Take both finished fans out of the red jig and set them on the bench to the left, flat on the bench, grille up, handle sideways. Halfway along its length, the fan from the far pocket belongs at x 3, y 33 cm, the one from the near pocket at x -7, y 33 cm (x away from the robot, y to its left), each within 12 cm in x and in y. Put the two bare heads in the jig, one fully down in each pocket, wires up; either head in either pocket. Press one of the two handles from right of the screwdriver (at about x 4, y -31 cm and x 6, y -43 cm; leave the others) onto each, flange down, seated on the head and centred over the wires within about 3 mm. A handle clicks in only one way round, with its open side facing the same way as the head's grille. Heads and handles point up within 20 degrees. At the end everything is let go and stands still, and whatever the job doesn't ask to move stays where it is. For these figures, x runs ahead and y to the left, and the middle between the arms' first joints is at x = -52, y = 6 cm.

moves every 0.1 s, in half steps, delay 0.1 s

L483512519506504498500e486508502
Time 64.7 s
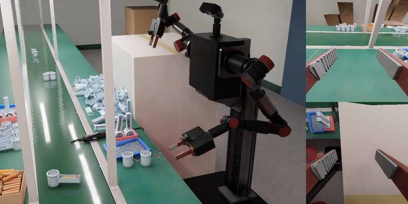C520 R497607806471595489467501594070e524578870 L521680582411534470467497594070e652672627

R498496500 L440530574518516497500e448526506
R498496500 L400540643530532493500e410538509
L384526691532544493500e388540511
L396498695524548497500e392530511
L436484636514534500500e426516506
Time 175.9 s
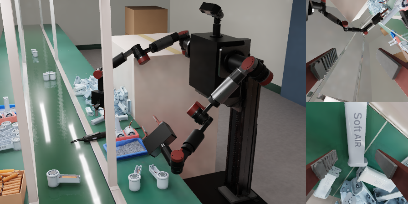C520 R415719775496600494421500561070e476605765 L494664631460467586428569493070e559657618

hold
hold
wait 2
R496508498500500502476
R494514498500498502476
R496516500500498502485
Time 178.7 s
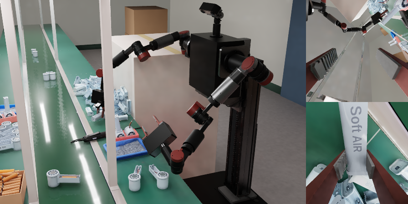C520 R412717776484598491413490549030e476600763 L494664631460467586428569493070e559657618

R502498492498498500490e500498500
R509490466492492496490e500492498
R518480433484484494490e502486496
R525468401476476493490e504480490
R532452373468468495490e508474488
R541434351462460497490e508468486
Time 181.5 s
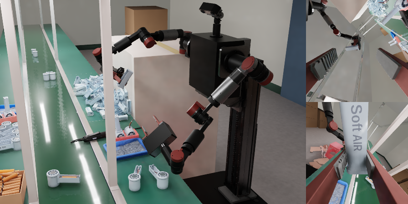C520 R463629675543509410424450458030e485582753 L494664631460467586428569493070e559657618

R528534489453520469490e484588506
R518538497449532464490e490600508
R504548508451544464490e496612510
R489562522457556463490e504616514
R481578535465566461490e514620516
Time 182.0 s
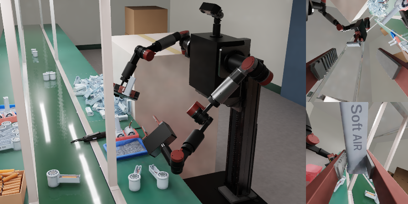C520 R467640674511457410406465505029e482608755 L494664631460467586428569493070e559657618

R478596551477574461490e525618519
R480612565491578460490e533612521
R490624576503574460490e539604523
R499628582511570462490e545596525
R513624582519564465490e547584523
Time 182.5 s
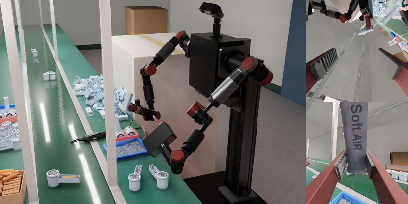C520 R463668690438456435429498570029e490637761 L494664631460467586428569493070e559657618

R522612577523554467490e543568521
R526592565521542473490e537552517
R525568549517528479490e530538513
R517540529510516486490e516520508
R506514510504506496490e506508502
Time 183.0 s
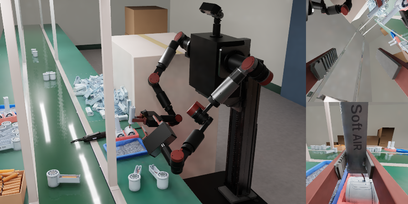C520 R469692707409485461461497592029e500653765 L494664631460467586428569493070e559657618

hold
hold
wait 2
R494506500500498500490
R488512500500496498490
R488516500500496498490
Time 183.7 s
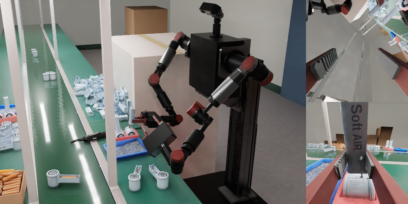C520 R468694708408487462462496593029e500654766 L494664631460467586428569493070e559657618

R490516500498496500490e501518534
R496518500e507526536
R498520504
R498520502
R500520500
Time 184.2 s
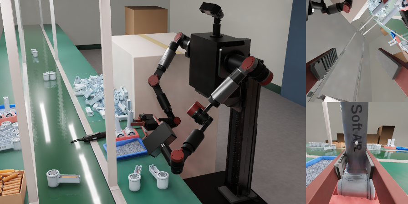C520 R466699709409487461461496592029e502658771 L494664631460467586428569493070e559657618

R500518500e514516516
R500516500e511516518
R500518502
R502516502
R500514502
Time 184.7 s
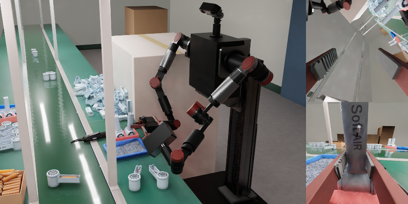C520 R466702708409485460460497592029e505661773 L494664631460467586428569493070e559657618

R500514500
R500512500
R498510500
R498510500
R498510500
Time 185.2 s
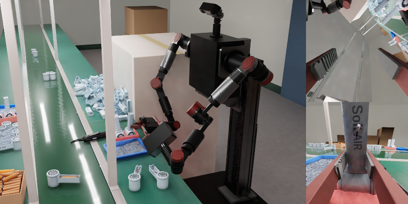C520 R466702708410483461461497592029e506662773 L494664631460467586428569493070e559657618

R498498500
R500488498
R502482498
R502478500
R500486500
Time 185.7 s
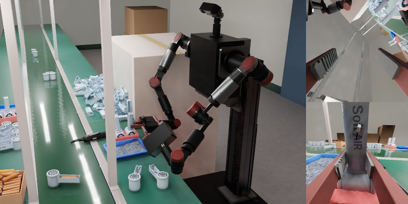C520 R467702708409488460460497592029e504660773 L494664631460467586428569493070e559657618

R500496500
Re500502510
hold
hold
hold
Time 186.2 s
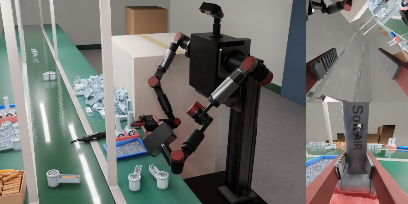C520 R466700708409487460460497592029e503660774 L494664631460467586428569493070e559657618

hold
hold
hold
hold
hold
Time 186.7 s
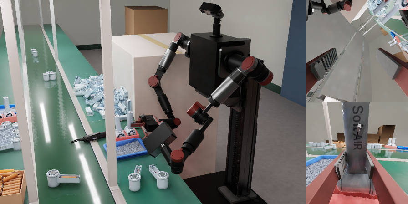C520 R466700708409487460460497592029e503660774 L494664631460467586428569493070e559657618

R500506500
R500514500
R500512500
R500508500
R500506500500500500517
R500502500500500498517
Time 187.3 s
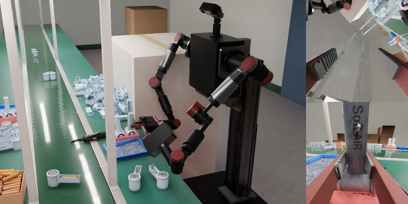C520 R466702708409486460460497592031e505661774 L494664631460467586428569493070e559657618

R500500500500500498513
hold
hold
hold
hold
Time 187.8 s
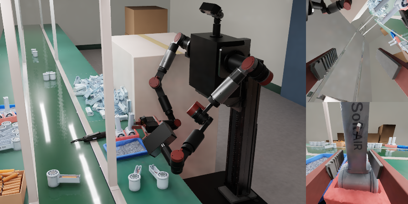C520 R467703708409488460460497592045e505661774 L494664631460467586428569493070e559657618

R508494502
R514488506
R516486508
R516484506
R516486506
R514486508
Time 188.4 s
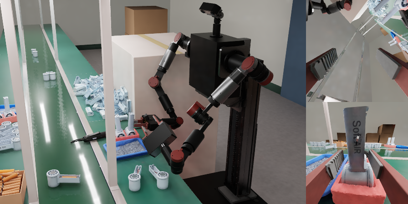C520 R471700710409488460460497592045e504661775 L494664631460467586428569493070e559657618

R514484508
R516484506
R516486506
R516486506
R508492504
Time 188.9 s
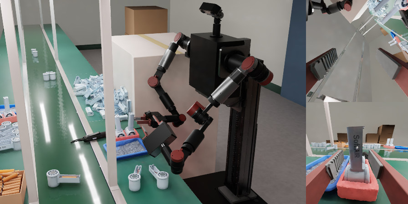C520 R475696712409488460460497592045e503660775 L494664631460467586428569493070e559657618

hold
hold
hold
hold
hold
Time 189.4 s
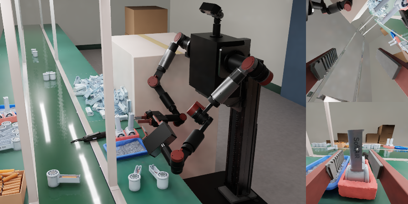C520 R476695712409488460460497592045e502660776 L494664631460467586428569493070e559657618

hold
hold
hold
hold
hold
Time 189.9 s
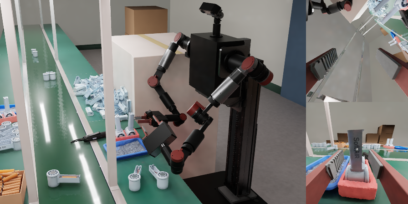C520 R475695712409488460460497592045e502660776 L494664631460467586428569493070e559657618

hold
hold
hold
hold
hold
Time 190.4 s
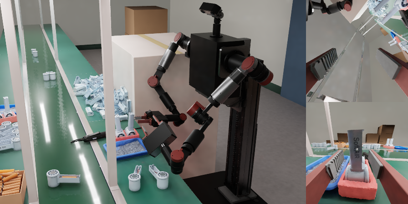C520 R475695712409488460460497592045e502660776 L494664631460467586428569493070e559657618

done
